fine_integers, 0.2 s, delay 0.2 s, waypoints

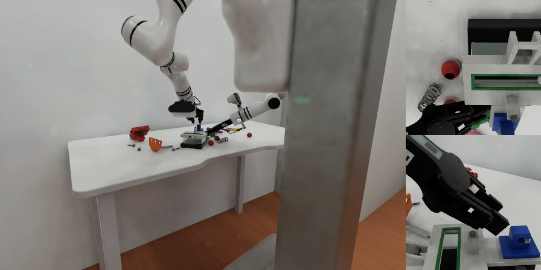R 332 -10 43, 69 53 -49, 61 -80 -1, 12. L 343 39 107, 42 -59 -69, 79 61 -4, 26. Camera -428 576 273, 78 -58 -24, -60 -80 0
33236,-998,4327,-23327,-7830,-13621,1177,34287,3877,10683,10309,21536,-4871,2593

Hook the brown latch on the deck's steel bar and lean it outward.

33248,-889,4295,-23419,-7853,-13548,2348,34280,3876,10683,10375,21535,-4986,2605
